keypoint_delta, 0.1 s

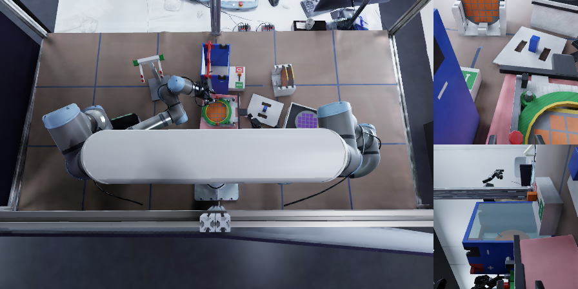R 181 1496 493, -56 0 83, 0 100 0, 36. L -24 1451 601, 64 76 9, 14 0 -99, 42. Camera 1607, -1 98 21, 100 1 0

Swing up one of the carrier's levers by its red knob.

R500500500500504500499495500 L511512501501501496500501505
